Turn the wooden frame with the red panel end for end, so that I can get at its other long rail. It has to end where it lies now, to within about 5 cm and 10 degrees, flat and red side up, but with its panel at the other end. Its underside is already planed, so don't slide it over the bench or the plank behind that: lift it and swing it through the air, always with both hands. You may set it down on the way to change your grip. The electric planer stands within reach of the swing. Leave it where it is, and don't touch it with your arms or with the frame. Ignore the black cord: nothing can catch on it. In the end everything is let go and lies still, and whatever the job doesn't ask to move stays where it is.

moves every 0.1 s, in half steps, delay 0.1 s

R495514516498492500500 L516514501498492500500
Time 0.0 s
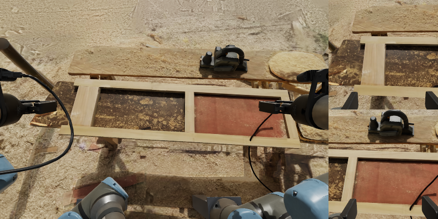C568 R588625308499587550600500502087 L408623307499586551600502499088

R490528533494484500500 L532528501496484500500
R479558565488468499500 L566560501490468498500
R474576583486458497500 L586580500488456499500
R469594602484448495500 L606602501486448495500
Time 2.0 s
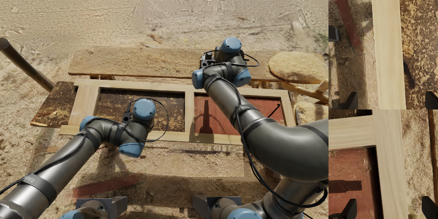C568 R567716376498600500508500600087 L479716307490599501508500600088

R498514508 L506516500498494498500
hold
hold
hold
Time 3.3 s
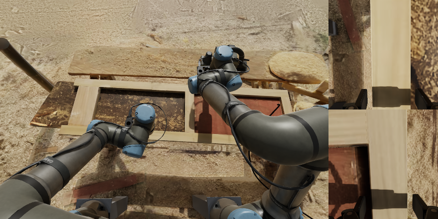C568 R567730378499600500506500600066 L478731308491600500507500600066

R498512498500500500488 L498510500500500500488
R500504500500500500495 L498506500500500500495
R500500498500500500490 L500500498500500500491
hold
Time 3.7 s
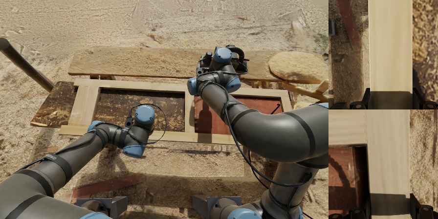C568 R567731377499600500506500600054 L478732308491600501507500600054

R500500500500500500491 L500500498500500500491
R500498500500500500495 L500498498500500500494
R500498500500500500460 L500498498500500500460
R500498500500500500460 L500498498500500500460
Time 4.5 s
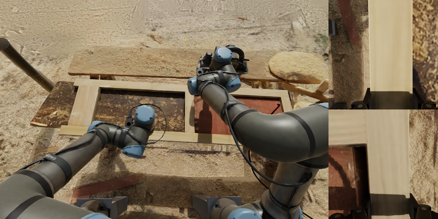C568 R567731377499600499506501600050 L478731308491600500507501600051

R500472502 L500474502
R500464506 L500468504
R500464504 L500468504
R498466506 L500472504
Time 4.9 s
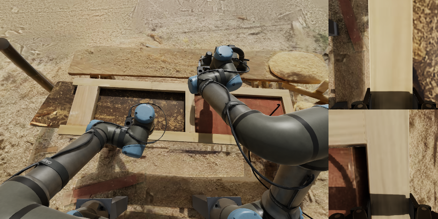C568 R567727377499600499506501600050 L478727308491600500507501600051

R500476504 L500482504
R500480506 L500486504
R500488504 L500492502
R500488504 L500494502
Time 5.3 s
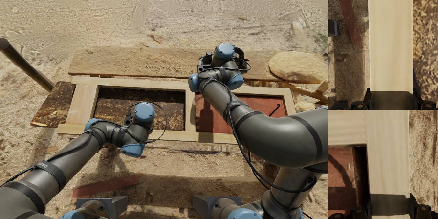C568 R567725377499600499506501600050 L478725308491600500507501600051

R500490504 L500496502
R500492504
R500492504
R500492504
R500492504
R500492504
R500494504
R500496502
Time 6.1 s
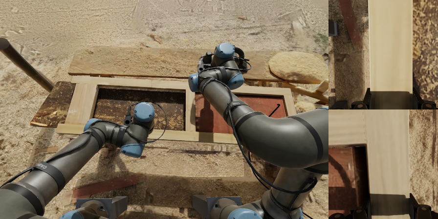C568 R567724377499600499506501600050 L478724308491600500507500600051

hold
hold
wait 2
R500480502 L500482500
R500460502 L498462502
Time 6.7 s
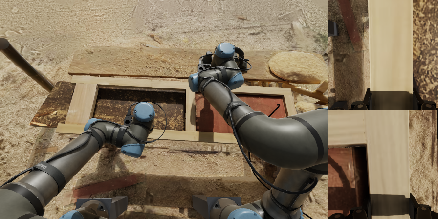C568 R567723377499600500506500600050 L478724308491600500507500600051

R500422504500504500490 L491426516500504500490
R500400506500506500490 L483404531500508500490
R501396514500514500490 L467398562500514500490
R501410518500520500490 L456410582500520500490
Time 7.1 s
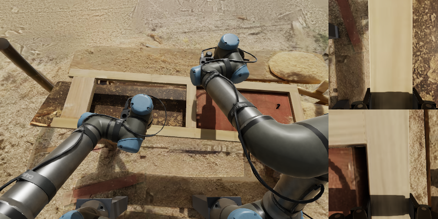C568 R567710378499600500509500600050 L476711312491600501510500600051

R499434520500526500490 L445434605500524500490
R499448520500528500490 L445450613500528500490
R495462520500528500490 L443466619500528500490
R493468518500528500490 L446470621500530500490
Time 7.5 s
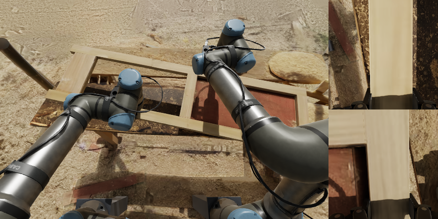C568 R567696383499600501527500596050 L466697333491600503527500596051

R491480516500528500490 L448478623500528500490
R489484517500530500490 L450482624500530500490
R485490515500530500490 L452490628500530500490
R485494513498530500490 L454492630500530500490
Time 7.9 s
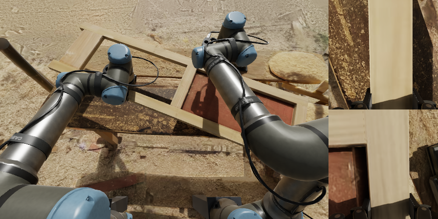C568 R565692386499600501544499590050 L457693355492600505544499590051

R482500511498530500490 L458500630500530500490
R478504509498530500490 L460502632500532500490
R476510503500532500490 L464508632500532500490
R474514499500534500490 L468512634500534500490
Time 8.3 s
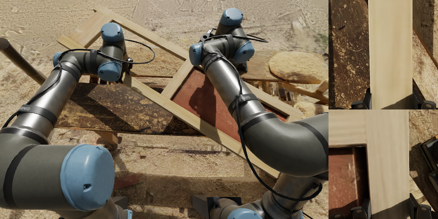C568 R562692388499600501561499580050 L450693379493600506561499579051

R472520491500536500490 L474518633500536500490
R467526486498538500490 L478524633498538500490
R465534472498540500490 L486532627498540500490
R460534464498542500490 L492534625500542500490
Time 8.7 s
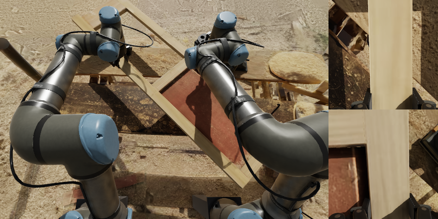C568 R557696386500600501578499563050 L445696403494600507577500563051

R459540446498542500490 L503542612500544500490
R457542442500542502490 L511544604500544500490
R455548432500542502490 L520552587498542500490
R453552430500542500490 L526554581500542500490
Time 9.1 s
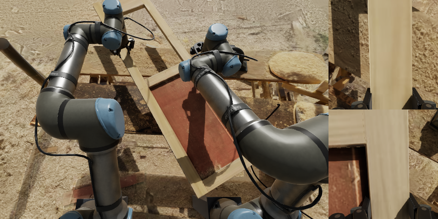C568 R549703376500600501592500540050 L447703422496600509592500540051

R455558434498536500490 L529560563498536500490
R457562442498532500490 L530562553500534500490
R466572456500524500490 L524574537500524500490
R470580463500520500490 L521582529500520500490
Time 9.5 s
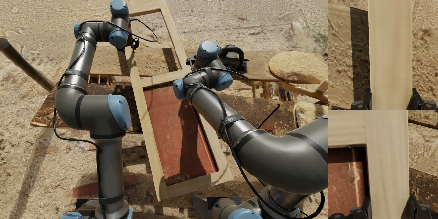C568 R542714365500600501598500520050 L451714433498600509598500520051

R485580481500510500490 L513584513498510500490
R492576490 L508574508
R498560496 L504558500
R498546496 L504546500
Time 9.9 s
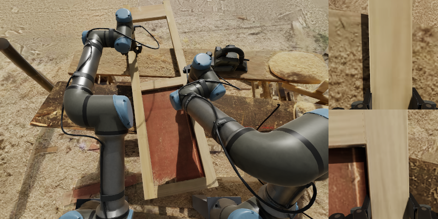C568 R540726363500600501599500515050 L452727435498600509599501516051

R500528496 L504528498
R498522496 L502520498
R498512496 L502512498
R498508496 L502506500
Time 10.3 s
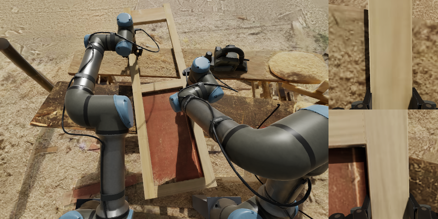C568 R540730363500600501599500515050 L452731434498600509599501516051

R498506496 L504504500
R498506496 L504504500
R498506496 L504504500
R498506496 L504504500
R498504496 L502504500
R498504498
hold
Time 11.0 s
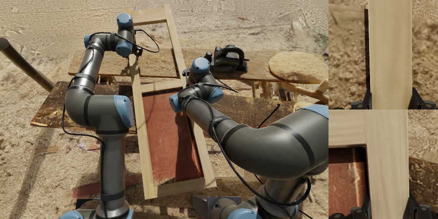C568 R540730363500600501599500515050 L453731435498600509599501515051

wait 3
R500502498500500500537 L502502498500500498537
R500502498500500500537 L502504498500500500537
R500500500500500500537 L500504498500500500537
R502502498498500500529 L496500500500500502529
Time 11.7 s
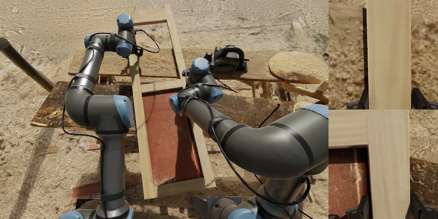C568 R540730363500600501599500515071 L454731434499600509599500515072

R502502498498500500516 L496500500500500500516
R504502498 L496500500
R504488498 L488484499
R504472498 L480468499
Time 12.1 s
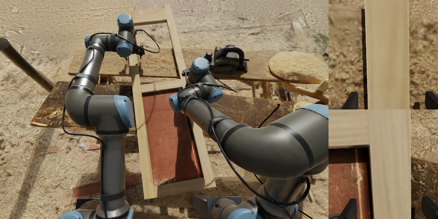C568 R540730363500600500599500516087 L454731435499600509599500515088

R502436502 L466432496
R500412506 L458404494
R499392520 L451382480
R497390530502500500500 L450380468
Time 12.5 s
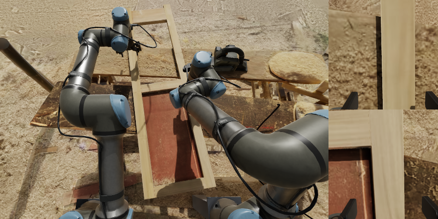C568 R539717364500600500599500516087 L448717433499600509599500515088

R494394550504500500500 L453386446
R491400562506500500500 L455392432498500500500
R488410583506500502500 L462406412
R486422591506500502500 L465412404496498500500
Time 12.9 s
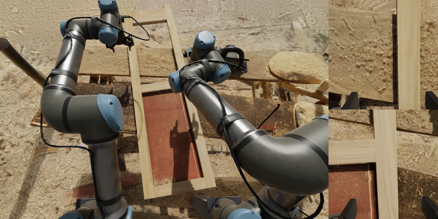C568 R537698375499600504599500516087 L440698422499600508599500515088

R485442607508500502500 L479434387
R483456613508500500500 L487446383496498500500
R484484619508500500500 L506476374
R484500619506502500500 L516492375496500500500
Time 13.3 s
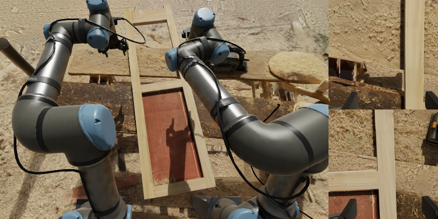C568 R534688395498600509599500516087 L438688401499600506599500515088

R485528613506502500500 L534522378
R485542609506500500500 L543532386496500500500
R487560599506500502500 L553554395
R486566595506500502500 L556560403496498500500
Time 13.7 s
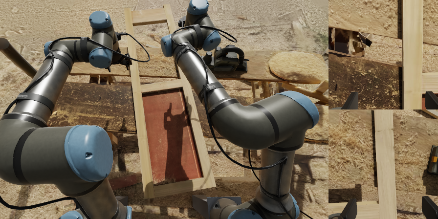C568 R531694415498599513599500516087 L446694380500600504599500515088

R490578583506500502500 L562572411
R490582579506500500500 L562574417
R493586566 L561578429498500500500
R493584558504500500500 L555578437
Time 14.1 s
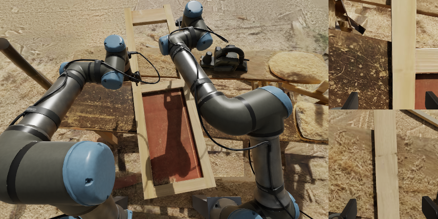C568 R528708430497599517599500516087 L458708365500600502599500515088

R496570536 L540562460
R499554522 L527552473
R502528508 L510526492
R502514504 L502514494
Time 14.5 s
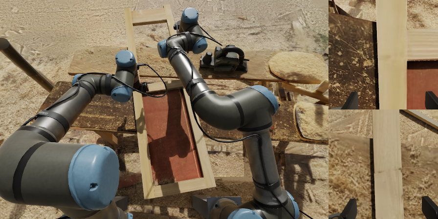C568 R528718435497598518599500516087 L464717360500600502599500515088

L496502498
L496502498
R502504500 L496502498
R502504500 L496502498
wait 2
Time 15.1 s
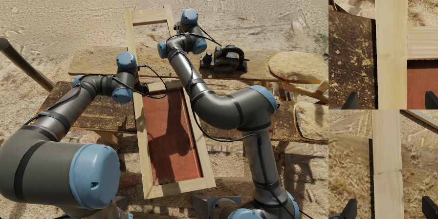C568 R528718435497598518599500516087 L464718360500600502599500515088

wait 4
R500512500 L502510500
R500522502 L504522498
R500542506500500500488 L508540498500498500487
R500554508500500500488 L510552498500498500487
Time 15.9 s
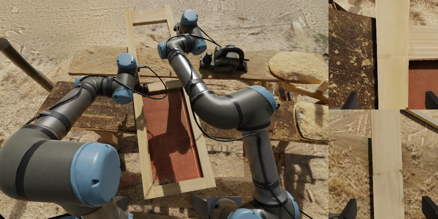C568 R528722435497598518599500516087 L464721359500600502599500515087

R498556508500500500480 L508552500500500500479
R498548508502500500491 L504546500500502500491
R498534506500500500485 L502532500500502500485
R498524504500500500493 L502524500500500500493
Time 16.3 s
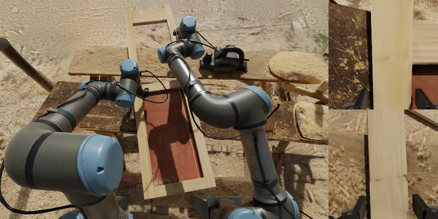C568 R528731437497598518599500516066 L465730359500600501599500516066

R498510500500500500488 L502510500500500500488
R500504500500500500495 L502502500500500500495
R500500498500500500490 L502498500500500500491
R498494502500500500495
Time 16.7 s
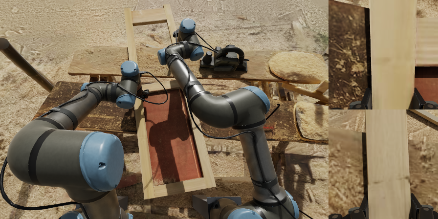C568 R528732437497598518599500516054 L465731359500600501599500516054

R500498498500500500491 L500498502500500500491
R498496500500500500495 L498498502500500500494
R498496500502500500460 L498496502500500500460
R498496500500500500460 L500496502500500500460
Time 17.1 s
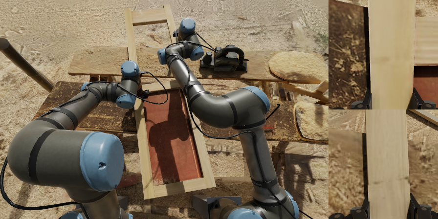C568 R528733437497598518599500515051 L465731359500600501599500516051

R498494500502500500460 L500496502500502500460
R498492500 L500494502
R498486502 L500488502
R498480502 L500480502
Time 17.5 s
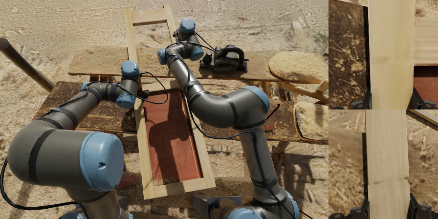C568 R528733437498598518599500515051 L465731359500600500599500516051

R498468502 L500470504
R500458504 L500462506
R498454506 L500464506
R498460504 L500468506
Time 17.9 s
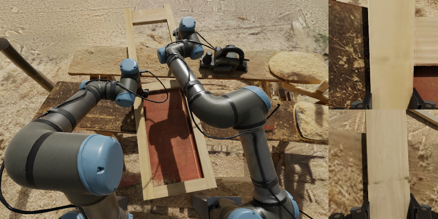C568 R528729436498598517599499515051 L465727358500600500599500516051

R498468504 L500476506
R498474504 L500480506
R498480504 L500486506
R498482504 L500488506
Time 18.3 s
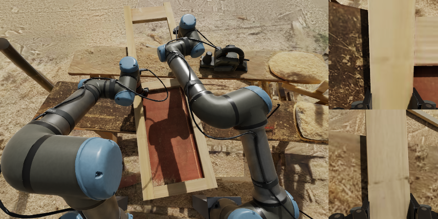C568 R528727436498598517599499515051 L465725358500600500599500516051

R498484504 L500490506
R498486504 L500490504
R498488504 L500492504
R498492502 L500496502
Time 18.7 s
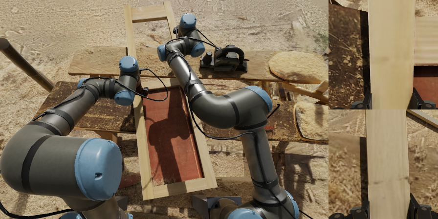C568 R528726437498598518599499515051 L465724359500600500599500515051

R498492502
R498492502
R498492502
R498492502
R498492502
R498492502
R498494500
R500496500
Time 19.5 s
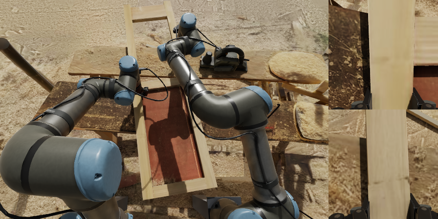C568 R528725437498598518599499515051 L465723359500600501599500515051

hold
hold
hold
R500478500 L500480500
R500458500 L500458500
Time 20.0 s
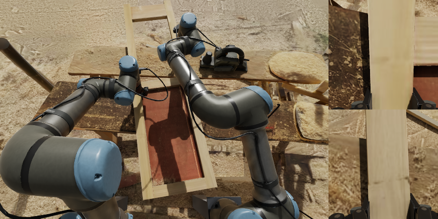C568 R528725437498598518599500515051 L465723359500600501599500515051

R504416500500502500490 L498416506
R510390500500506500490 L496392510502504500490
R524370493500512500490 L493374522502512500490
R533370488502518502490 L489374529502518500490
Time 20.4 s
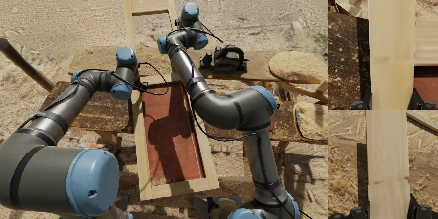C568 R529707436498598518599500513051 L465706360500600501599500513051

R553384480502526502490 L488386545502526500490
R561396475504532502490 L485400555504532500490
R574424462502540500490 L487426567504538502490
R576442456502542500490 L489446573504540502490
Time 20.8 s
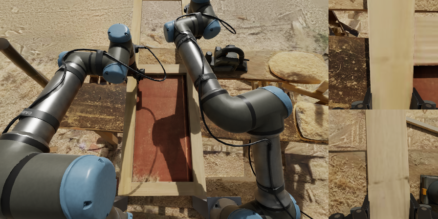C568 R540688432501598520600501494051 L462687369500600503600500494051

R576464446502542500490 L495468572502542502490
R571472443502542500490 L499476572502542500490
R567484431502542500490 L503486566502542500490
R563486427502542500490 L507490564502542500490
